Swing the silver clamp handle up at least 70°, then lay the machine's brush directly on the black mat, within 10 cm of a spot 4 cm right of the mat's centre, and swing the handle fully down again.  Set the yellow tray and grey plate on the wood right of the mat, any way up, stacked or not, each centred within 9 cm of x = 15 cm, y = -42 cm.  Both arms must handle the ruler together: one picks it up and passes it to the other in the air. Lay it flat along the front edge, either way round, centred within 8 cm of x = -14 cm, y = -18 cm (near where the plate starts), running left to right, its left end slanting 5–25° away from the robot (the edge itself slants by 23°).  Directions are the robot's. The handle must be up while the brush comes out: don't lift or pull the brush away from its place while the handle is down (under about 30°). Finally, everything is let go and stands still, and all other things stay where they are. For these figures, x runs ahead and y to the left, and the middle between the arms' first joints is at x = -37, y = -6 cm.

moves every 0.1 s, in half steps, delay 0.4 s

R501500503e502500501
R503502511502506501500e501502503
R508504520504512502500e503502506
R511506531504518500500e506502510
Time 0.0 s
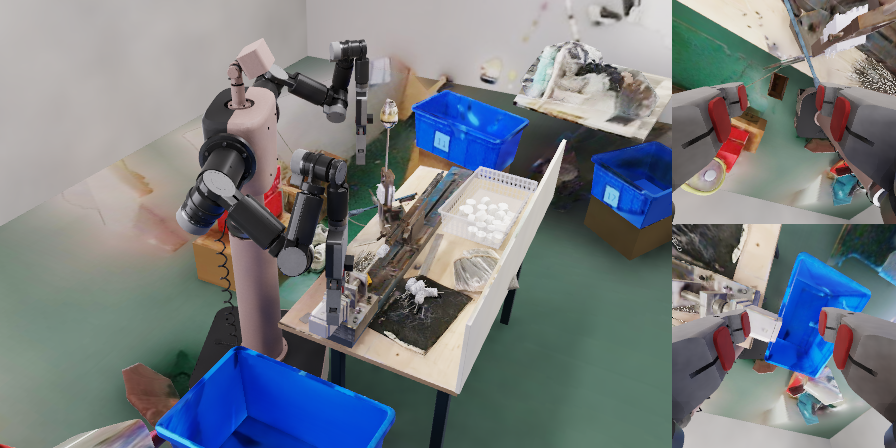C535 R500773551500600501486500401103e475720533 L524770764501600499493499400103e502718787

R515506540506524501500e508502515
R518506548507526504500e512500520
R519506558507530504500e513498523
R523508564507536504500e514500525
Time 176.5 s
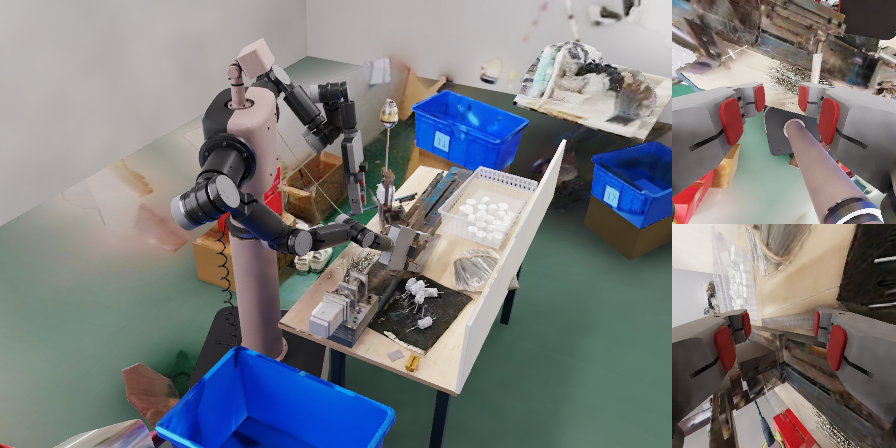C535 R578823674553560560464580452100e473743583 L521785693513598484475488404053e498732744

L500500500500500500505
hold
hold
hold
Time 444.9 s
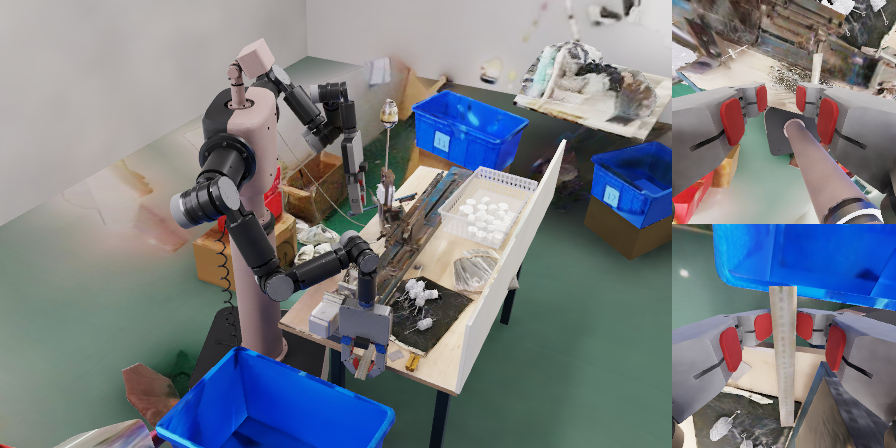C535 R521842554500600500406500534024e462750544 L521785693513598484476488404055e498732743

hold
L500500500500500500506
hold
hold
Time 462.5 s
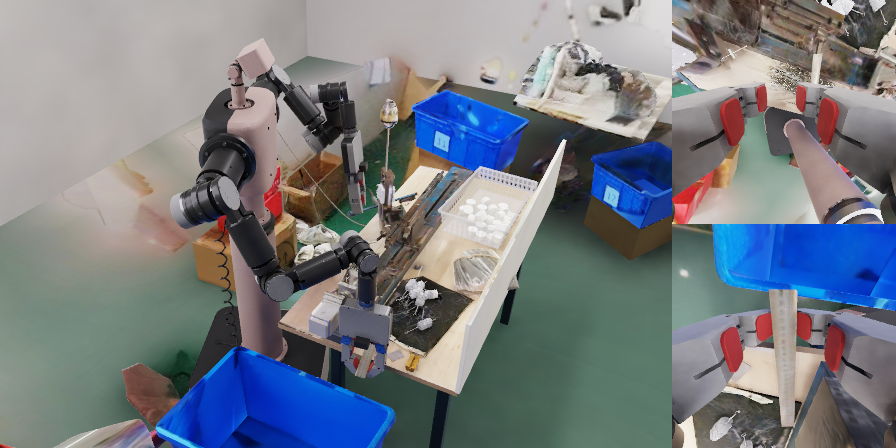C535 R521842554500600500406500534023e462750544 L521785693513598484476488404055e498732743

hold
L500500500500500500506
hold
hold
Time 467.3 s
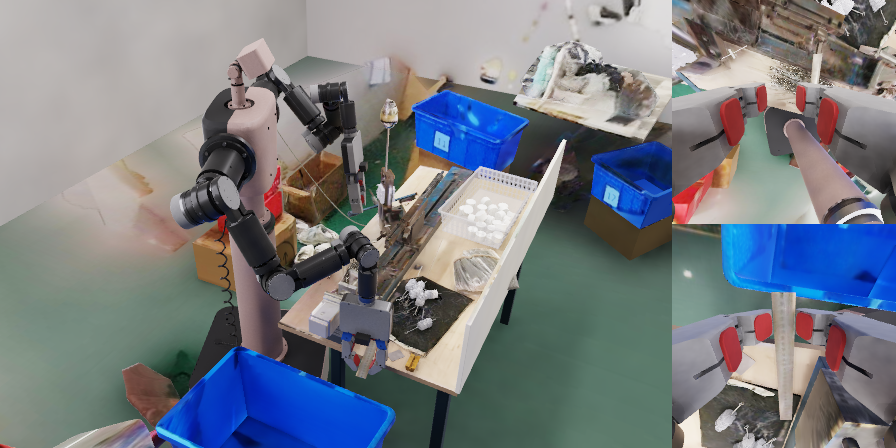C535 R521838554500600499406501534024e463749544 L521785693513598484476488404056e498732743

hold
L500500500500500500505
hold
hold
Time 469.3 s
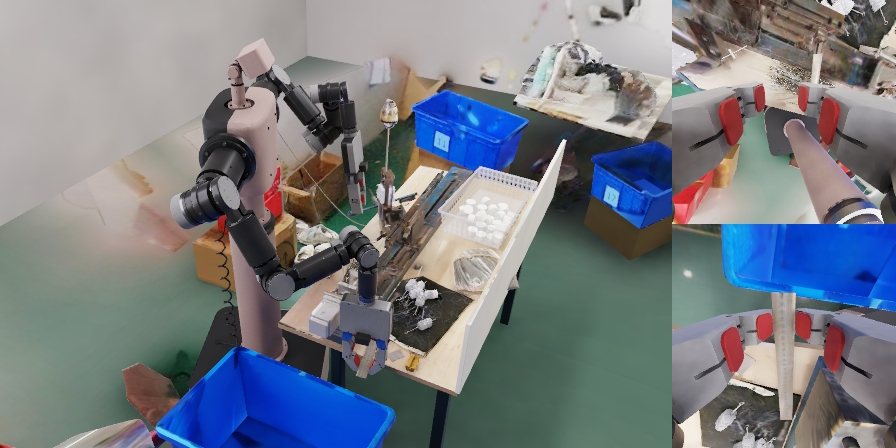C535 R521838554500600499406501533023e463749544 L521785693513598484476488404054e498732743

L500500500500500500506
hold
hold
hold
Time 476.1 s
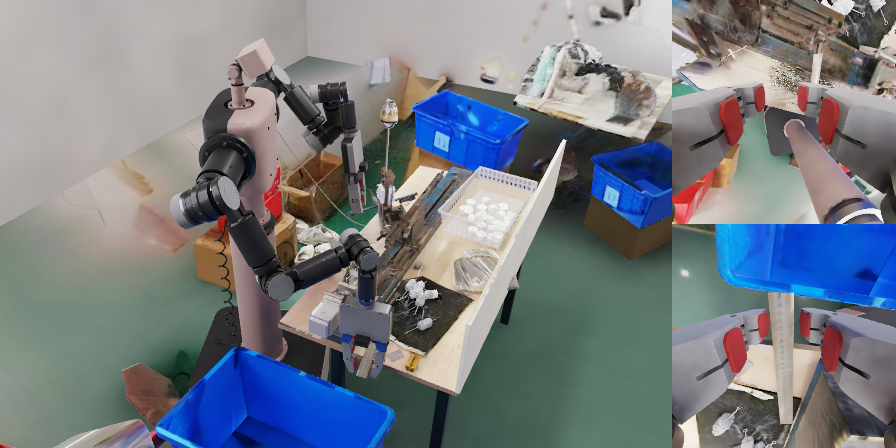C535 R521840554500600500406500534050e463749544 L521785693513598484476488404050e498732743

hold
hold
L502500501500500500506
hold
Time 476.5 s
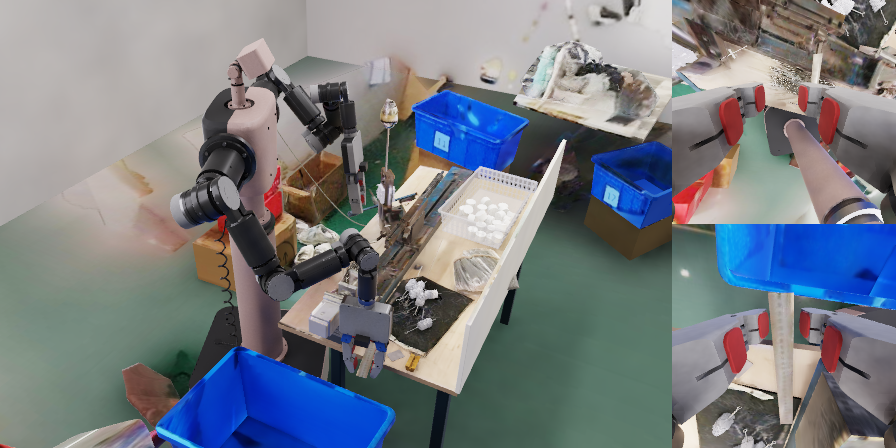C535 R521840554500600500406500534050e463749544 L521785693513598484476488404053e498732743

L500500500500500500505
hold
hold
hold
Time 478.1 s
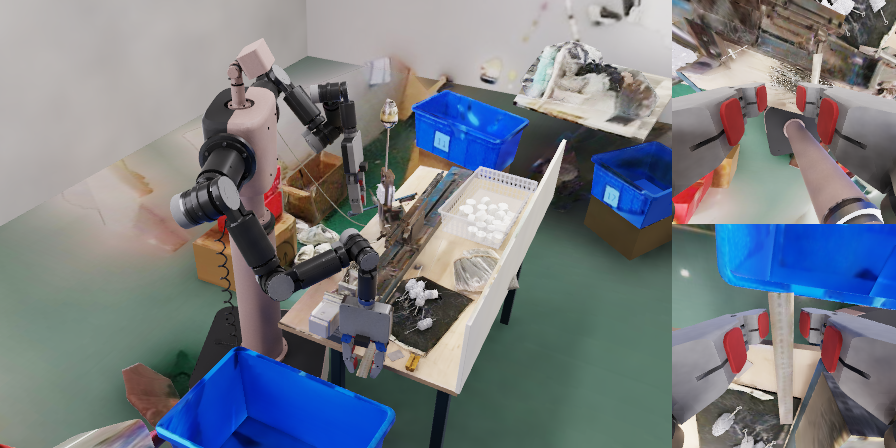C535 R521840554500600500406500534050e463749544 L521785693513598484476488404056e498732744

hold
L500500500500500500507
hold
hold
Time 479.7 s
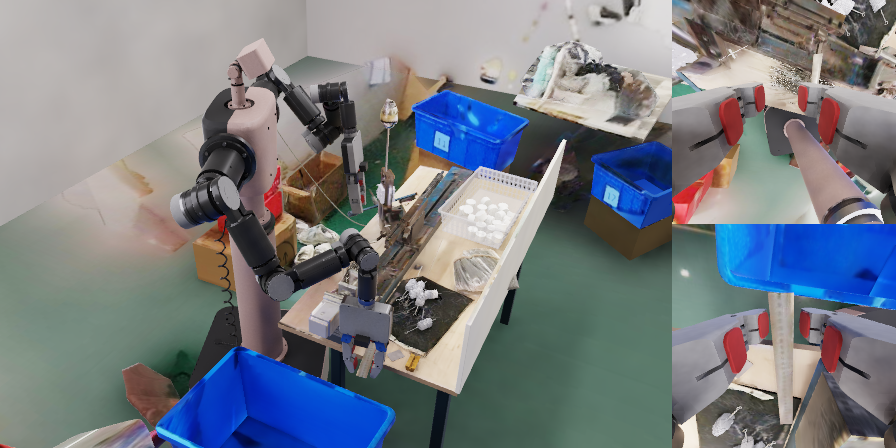C535 R521840554500600500406500534050e463749544 L521785693513598484476488404050e498732744

hold
hold
R500502500500500500495 L498500499500500500506
R500502500500500500495
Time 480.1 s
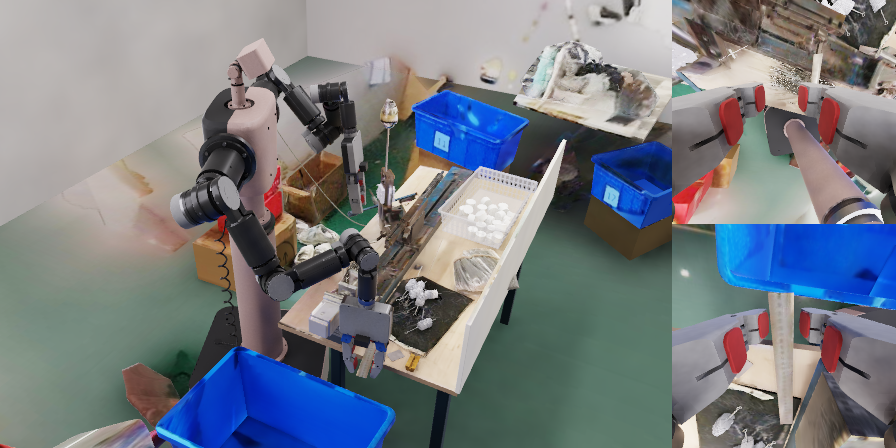C535 R521840554500600500406500534050e463749544 L521785693513598484476488404054e498732744

R500500500500500500492
R500500500500500500492
R500500500500500500492
R500500500500500500492 L500500500500500500505
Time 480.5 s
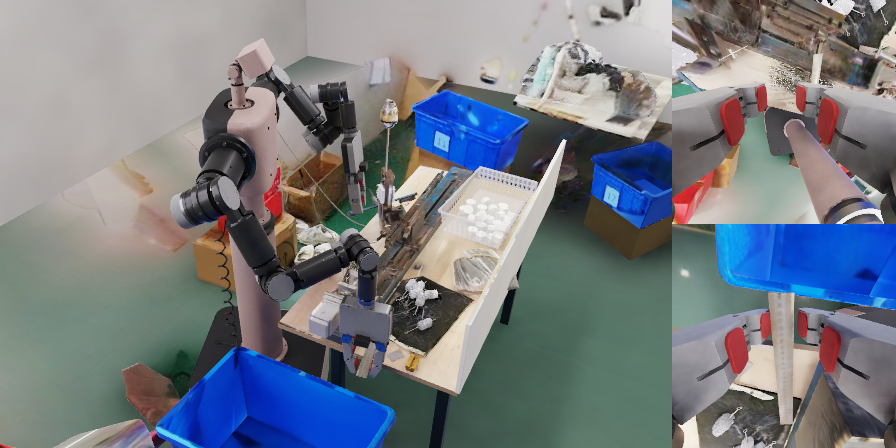C535 R521840554500600500406500534045e463749544 L521785693513598484476488404055e498732744

R500500500500500500492
R500500500500500500492 L500500500500500500506
R500500500500500500494
R500500500500500500493
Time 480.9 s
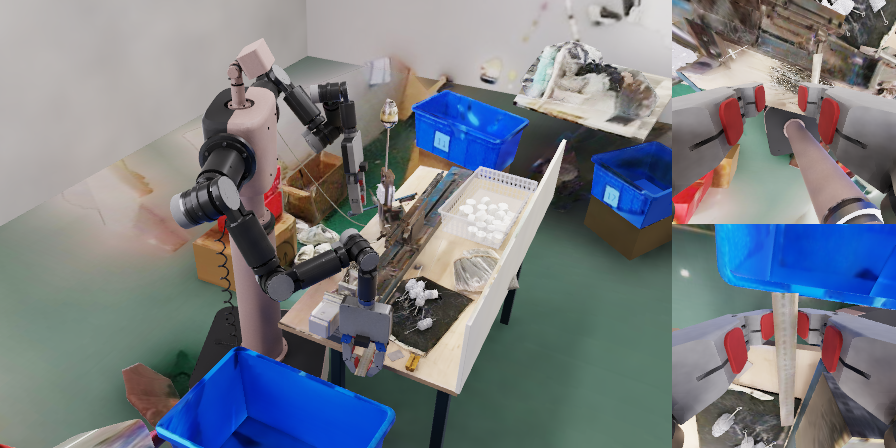C535 R521840554500600500406500534029e463749544 L521785693513598484476488404049e498732744

R500500500500500500495
R500500500500500500496
L500500500500500500507
hold
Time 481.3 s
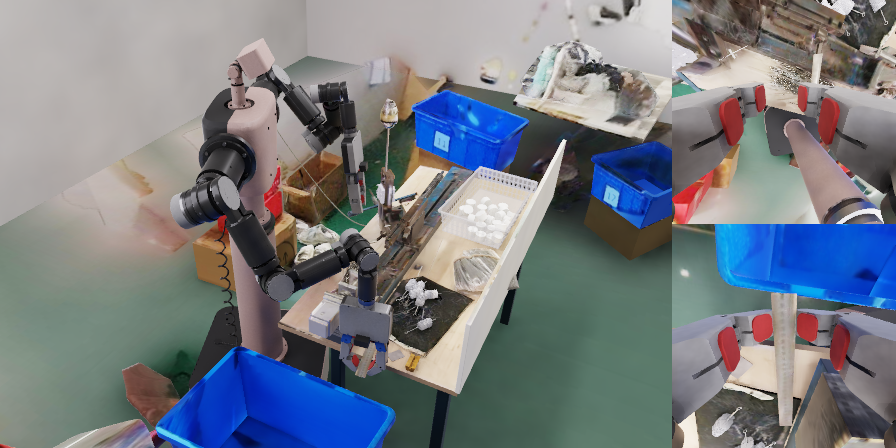C535 R521840554500600500406500534006e463749544 L521785693513598484476488404054e498732744

hold
hold
R500500500500500500506
L500500500500500500505
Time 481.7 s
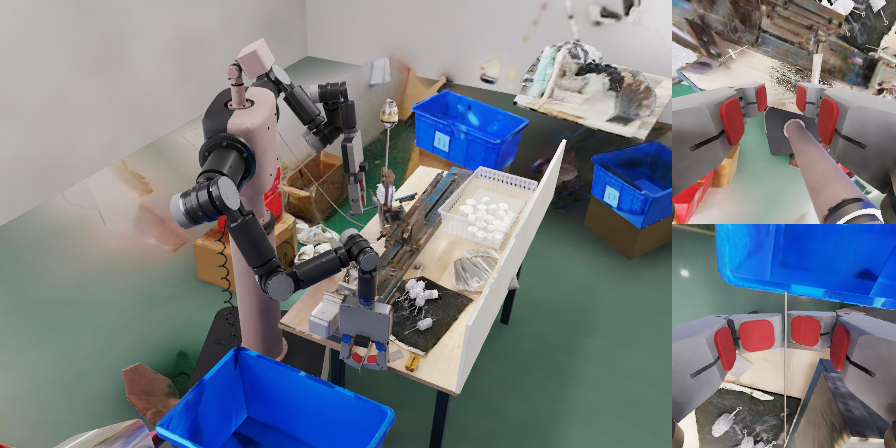C535 R521840554500600500406500534000e463749544 L521785693513598484476488404056e498732744

hold
L500500500500500500505
hold
hold
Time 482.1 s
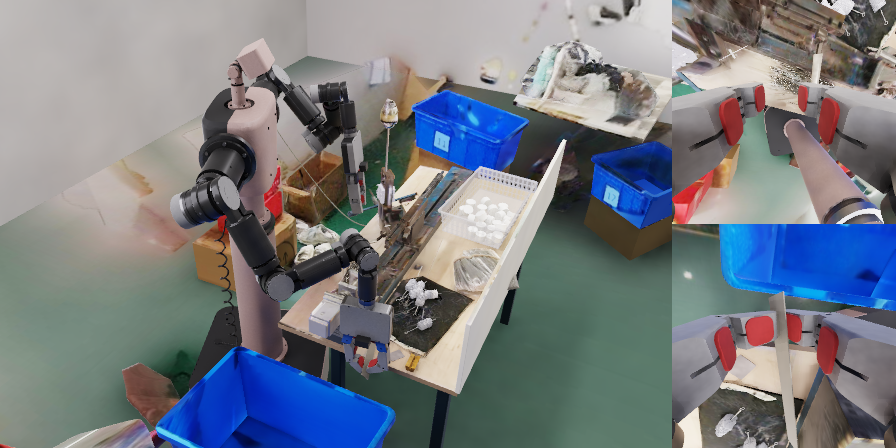C535 R522840553501600499406501535000e463749544 L521785693513598484476488404049e498732744

hold
hold
L500500500500500500507
hold
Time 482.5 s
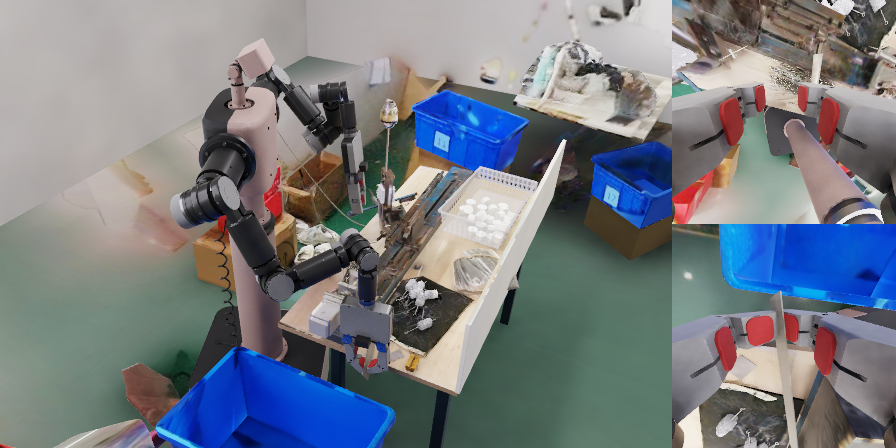C535 R522840553501600499406501535000e463749544 L521785693513598484476488404054e498732744

hold
hold
hold
L500500500500500500505
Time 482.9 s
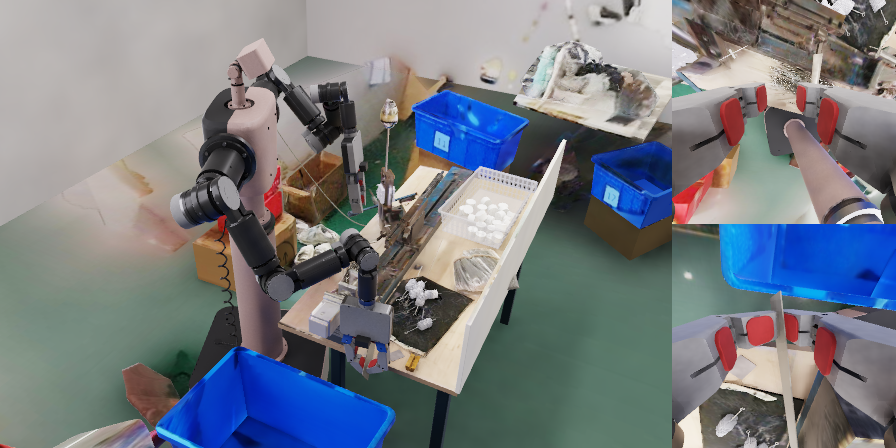C535 R522840553501600499406501535000e463749544 L521785693513598484476488404056e498732744

hold
L500500500500500500505
hold
hold
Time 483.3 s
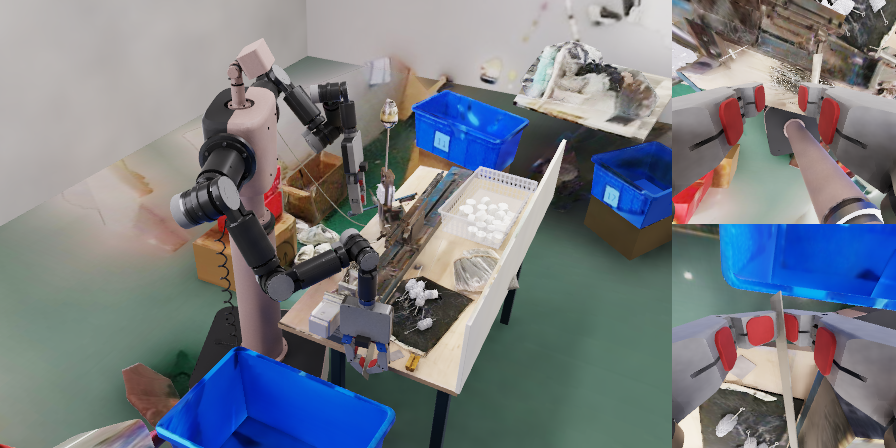C535 R522840553501600499406501535000e463749544 L521785693513598484476488404049e498732744

hold
hold
L500500500500500500506
hold
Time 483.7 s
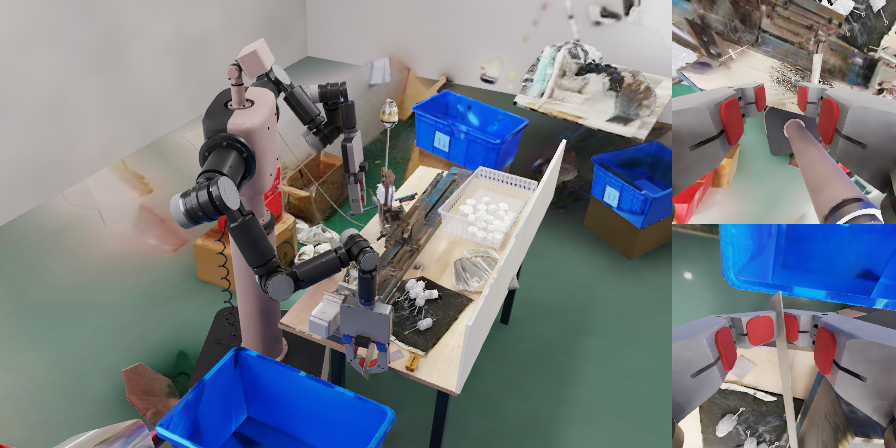C535 R522840553501600499406501535000e463749544 L521785693513598484476488404055e498732744

hold
hold
hold
L500500500500500500506
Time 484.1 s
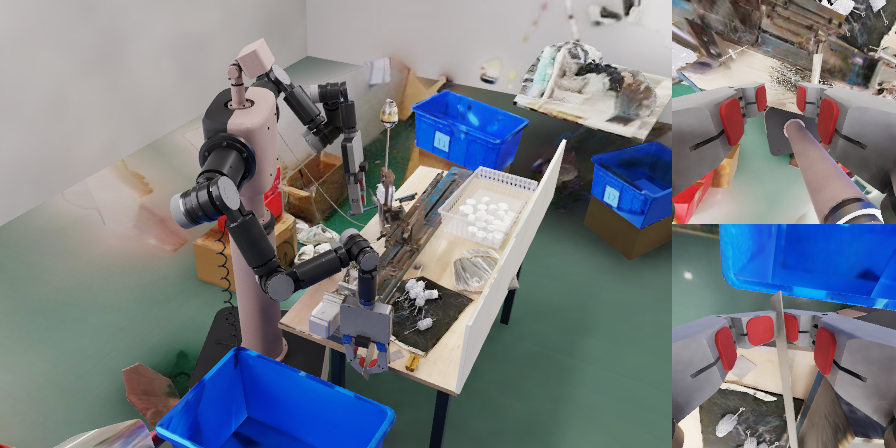C535 R522840553501600499406501535000e463749544 L521785693513598484476488404055e498732744

hold
L500500500500500500505
hold
hold
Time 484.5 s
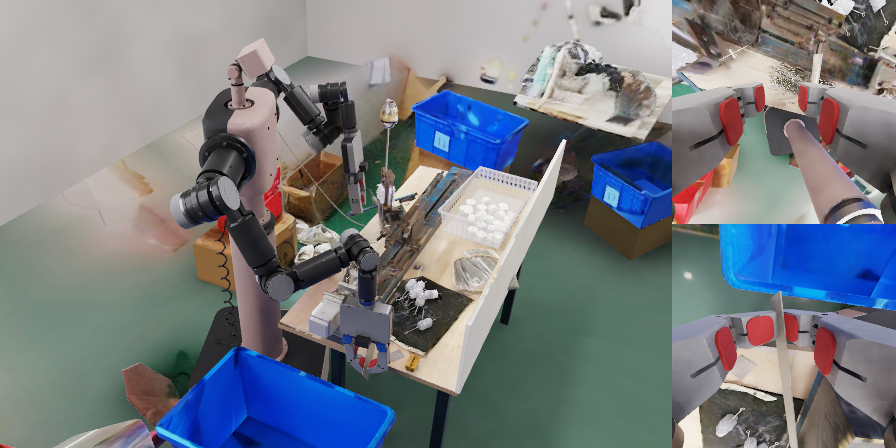C535 R522840553501600499406501535000e463749544 L521785693513598484476488404049e498732744

hold
hold
L500500500500500500506
hold
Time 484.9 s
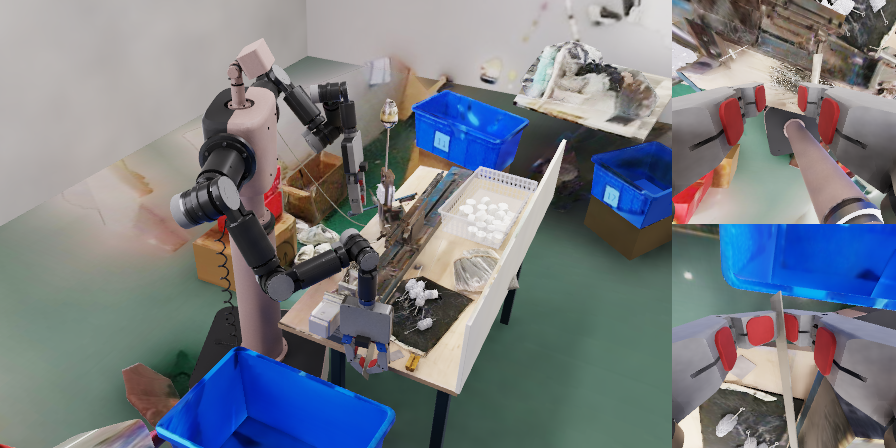C535 R522840553501600499406501535000e463749544 L521785693513598484476488404055e498732744

hold
hold
hold
L500500500500500500507
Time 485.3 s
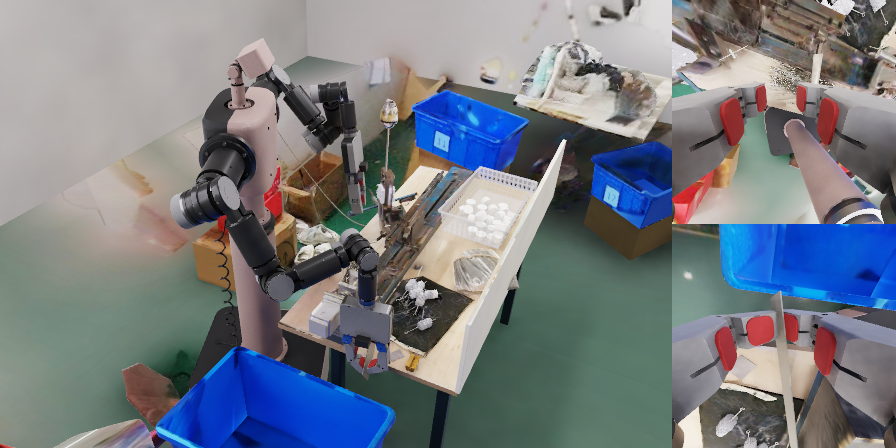C535 R522840553501600499406501535000e463749544 L521785693513598484476488404055e498732744

hold
hold
hold
hold
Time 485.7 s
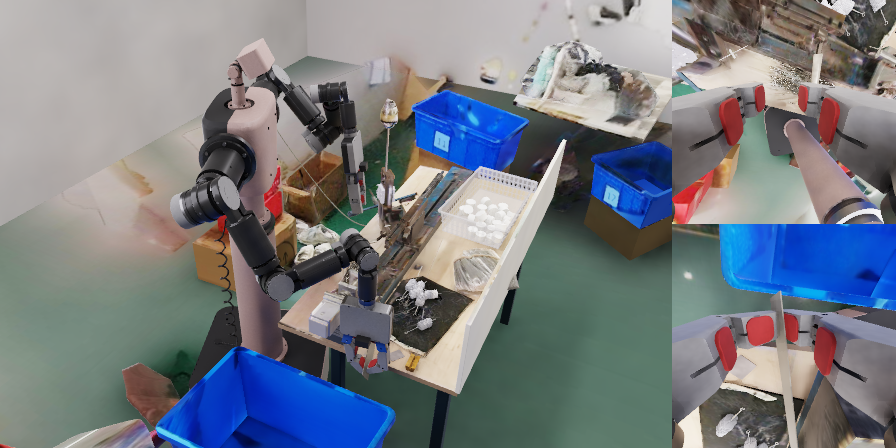C535 R522840553501600499406501535000e463749544 L521785693513598484476488404050e498732744

L500500500500500500505
hold
L500500500500500500505
hold
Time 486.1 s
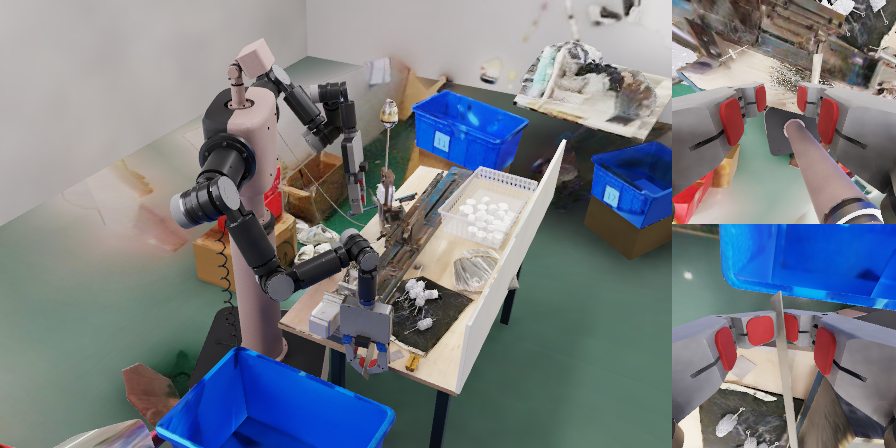C535 R522840553501600499406501535000e463749544 L521785693513598484476488404056e498732744

hold
hold
hold
L501500498500500500506
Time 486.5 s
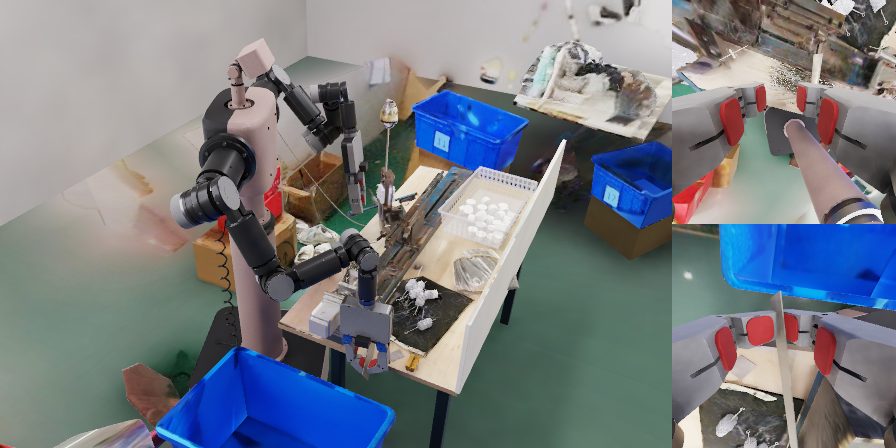C535 R522840553501600499406501535000e463749544 L521785693513598484476488404054e498732744

hold
hold
hold
hold
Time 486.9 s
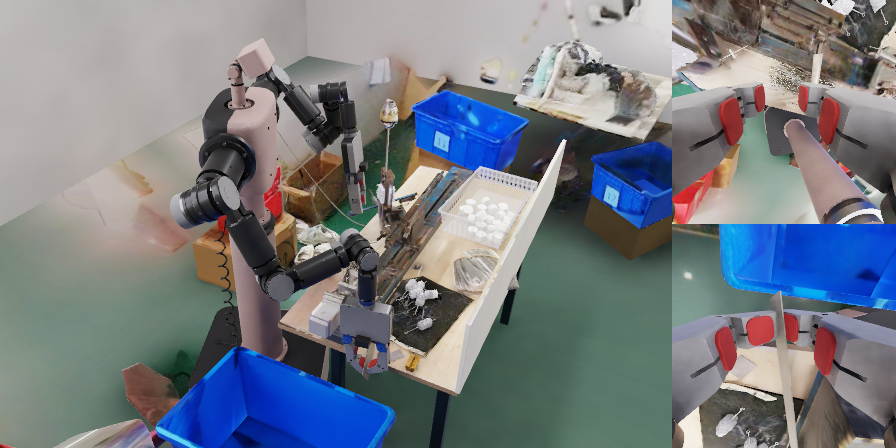C535 R522840553501600499406501535000e463749544 L521785693513598484476488404050e498732744

L500500500500500500505
hold
L500500500500500500506
hold
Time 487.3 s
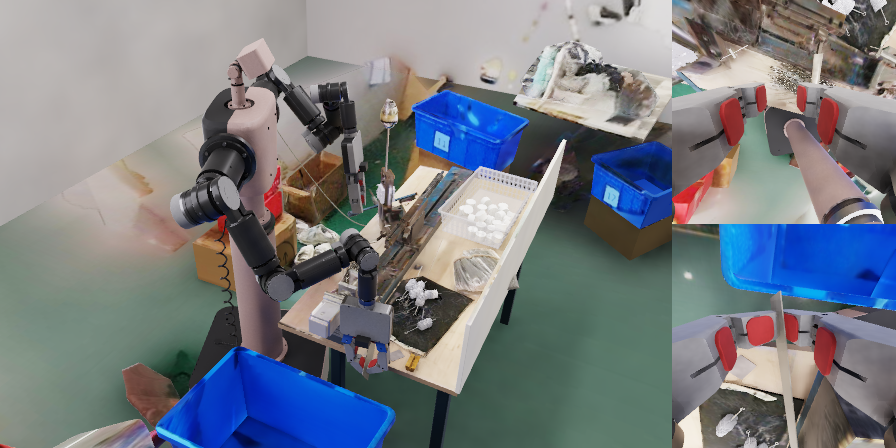C535 R522840553501600499406501535000e463749544 L521785693513598484476488404055e498732744

hold
hold
hold
L500500500500500500507
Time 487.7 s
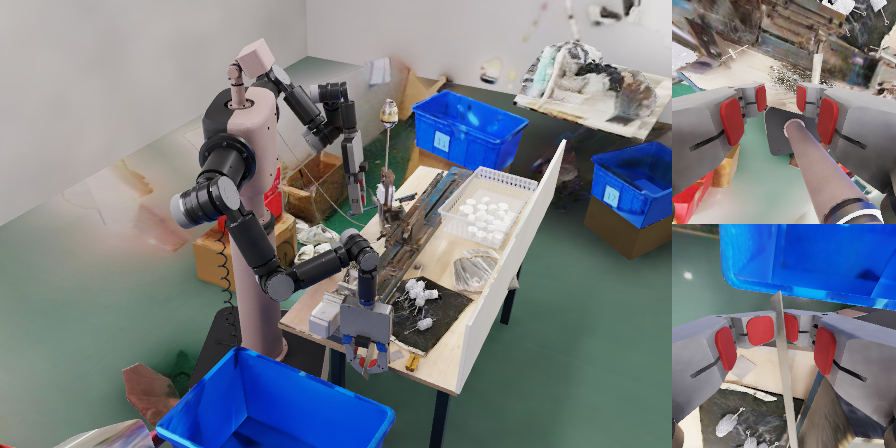C535 R522840553501600499406501535000e463749544 L521785693513598484476488404054e498732744

hold
hold
hold
hold
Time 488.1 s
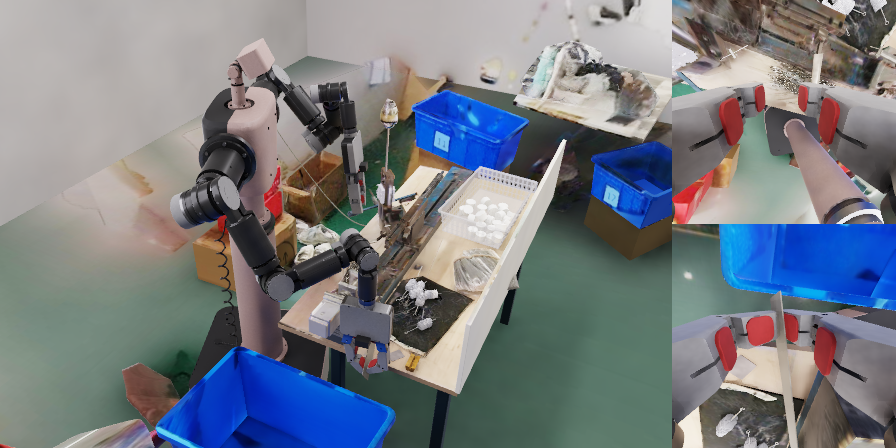C535 R522840553501600499406501535000e463749544 L521785693513598484476488404050e498732744

L500500500500500500506
hold
hold
hold
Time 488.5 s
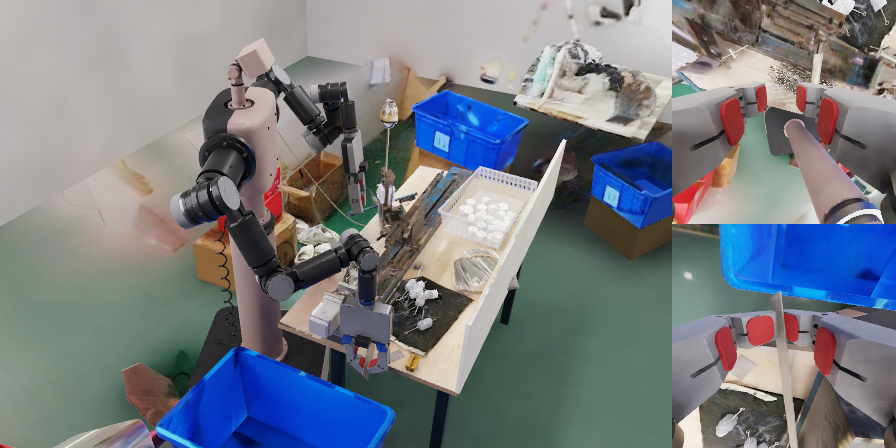C535 R522840553501600499406501535000e463749544 L521785693513598484476488404056e498732744

hold
L500500500500500500505
hold
L500500500500500500506
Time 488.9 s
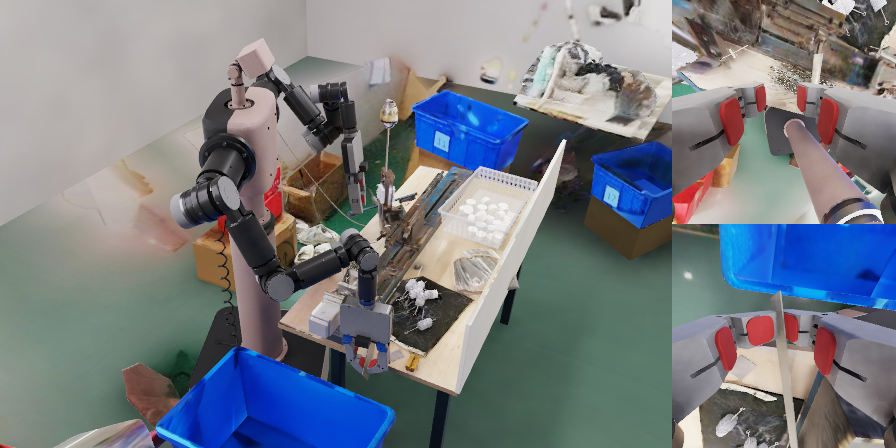C535 R522840553501600499406501535000e463749544 L521785693513598484476488404051e498732744

hold
hold
hold
hold
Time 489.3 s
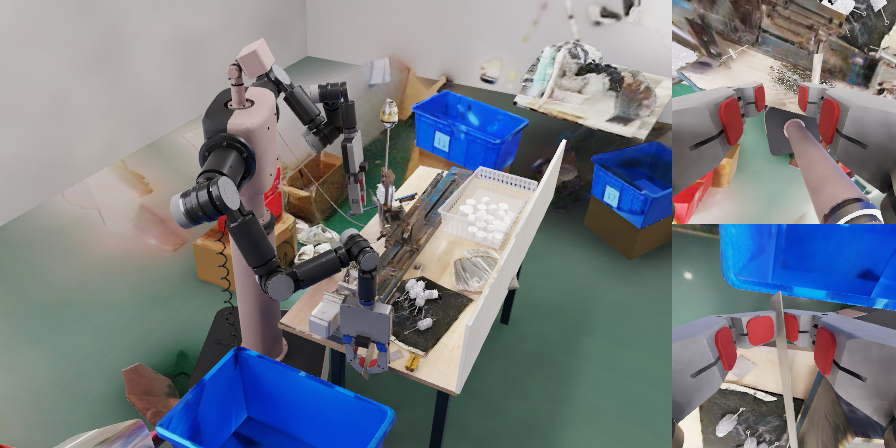C535 R522840553501600499406501535000e463749544 L521785693513598484476488404051e498732744

L500500500500500500506
hold
L500500500500500500505
R500494500
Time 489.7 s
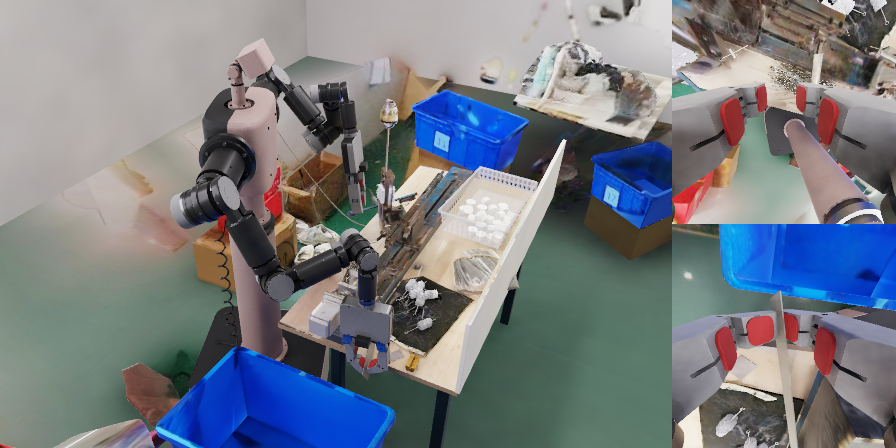C535 R522840553501600499406501535000e463749544 L521785693513598484476488404056e498732744

R500486500
R500482500
R503482499
R503482499 L500500500500500500506
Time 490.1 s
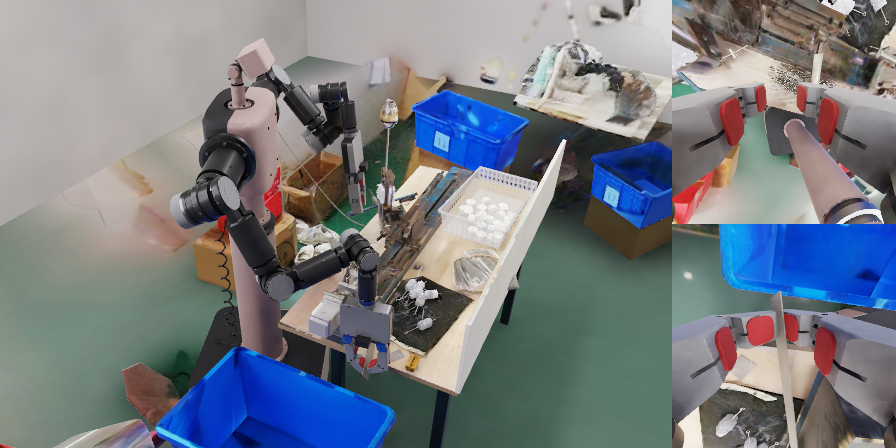C535 R521840553500600499406501535000e463749544 L521785693513598484476488404054e498732744

R501482498
R503482499
R503482499
R502490501
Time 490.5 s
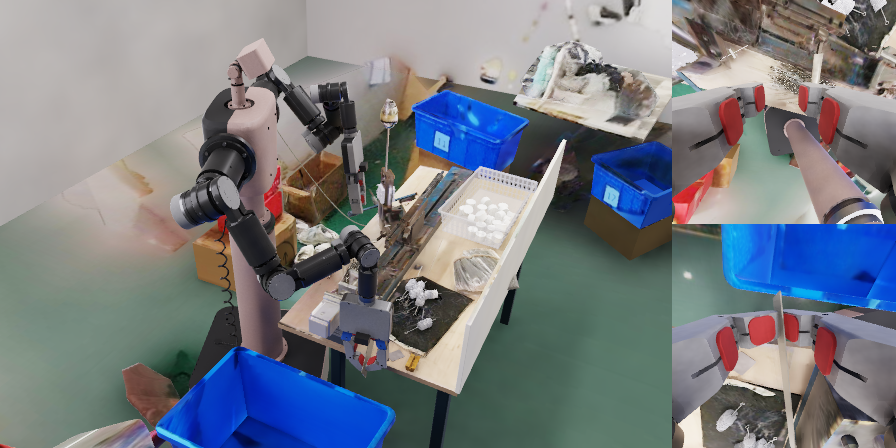C535 R521836553500600499406500534000e464748544 L521785693513598484476488404049e498732744

L500500500500500500506
hold
L500500500498500499505
hold
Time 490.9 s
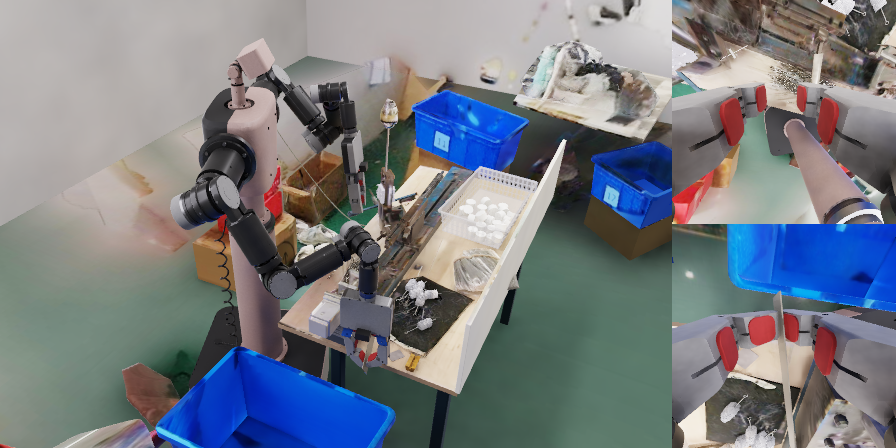C535 R521833553500600499406500534000e465747544 L521785693513598484476488404055e498732744

hold
hold
hold
L500500500500500500507
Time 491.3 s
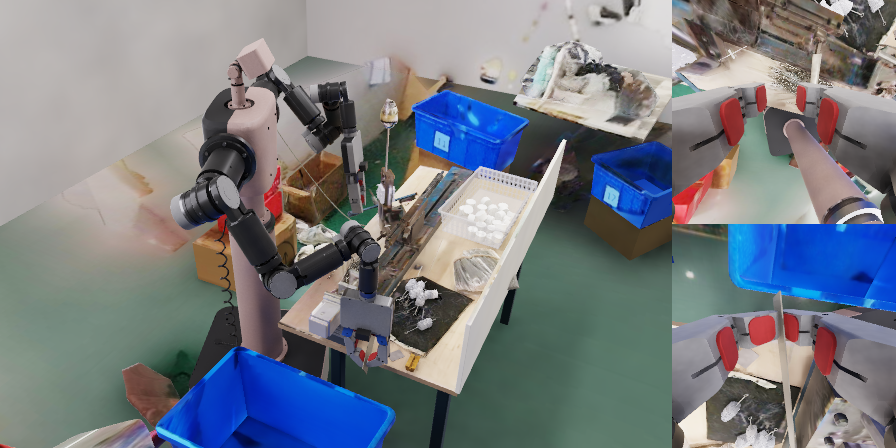C535 R521833553500600499406500534000e465747544 L521785693513598483475487404054e498732744

hold
hold
hold
hold
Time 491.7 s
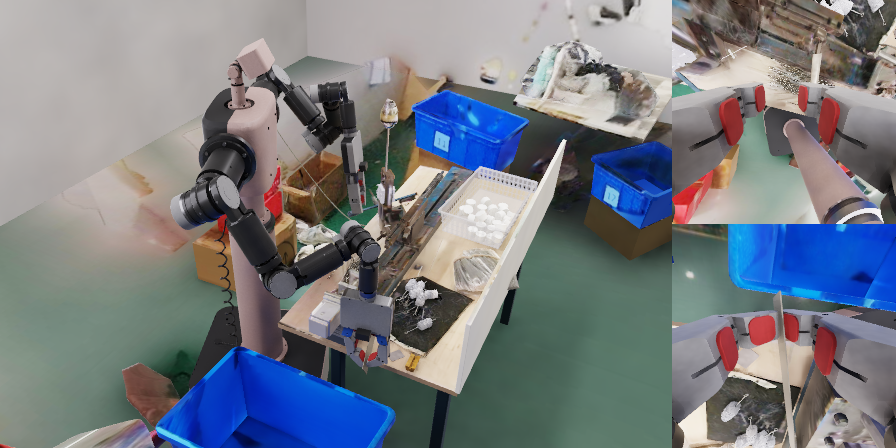C535 R521833553500600499406500534000e465747544 L521785693513598484475487404050e498733744

L500500500500500500506
hold
hold
hold
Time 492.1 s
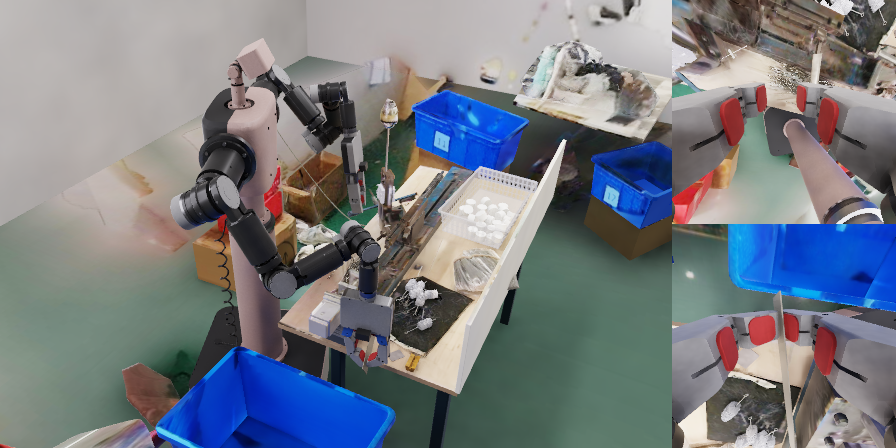C535 R521833553500600499406500534000e465747544 L521785693513598484475487404055e498733744

hold
L500500500500500500505
hold
L500500500500500500505
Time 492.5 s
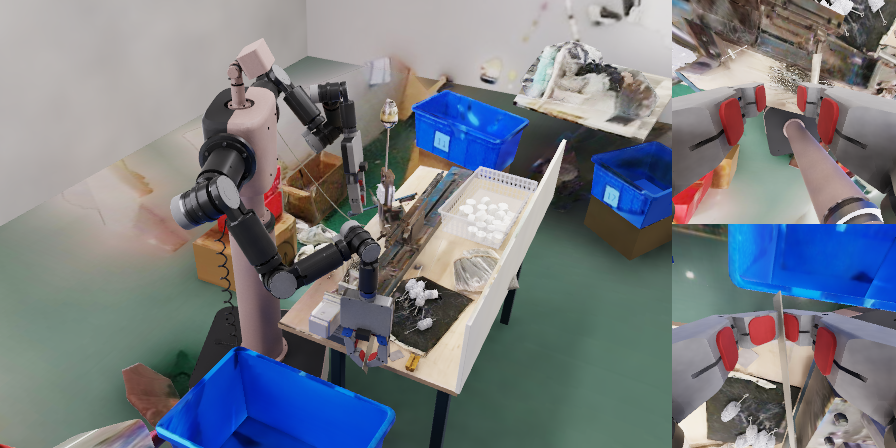C535 R521833553500600499406500534000e465747544 L521785693513598484475487404052e498733744

hold
hold
hold
hold
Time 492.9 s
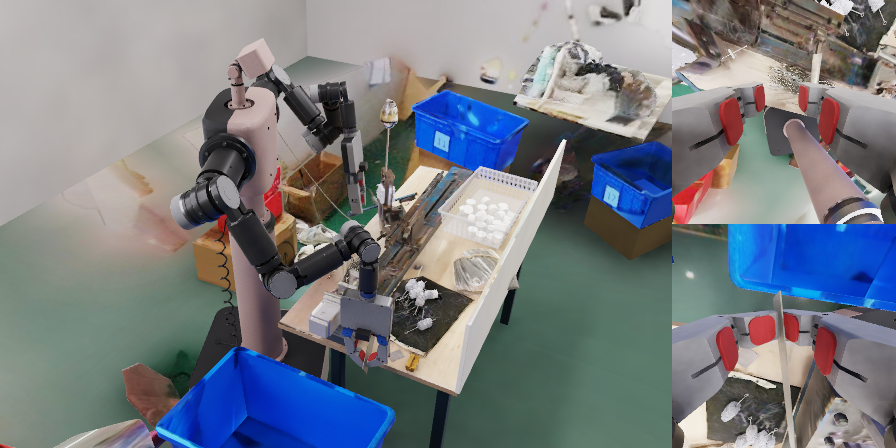C535 R521833553500600499406500534000e465747544 L521785693513598484475487404050e498733744

L500500500500500500507
hold
hold
hold
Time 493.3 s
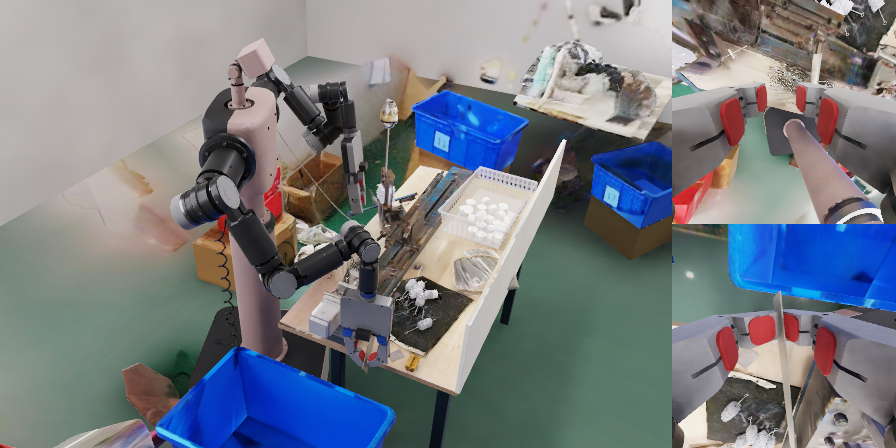C535 R521833553500600499406500534000e465747544 L521785693513598484475487404055e498733744

hold
L500500500500500500506
hold
hold
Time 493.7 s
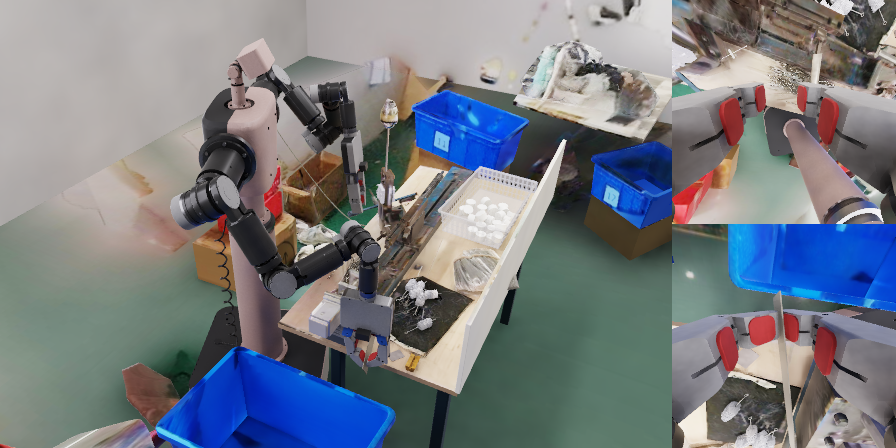C535 R521833553500600499406500534000e465747544 L521785693513598484475487404051e498733744

hold
hold
hold
hold
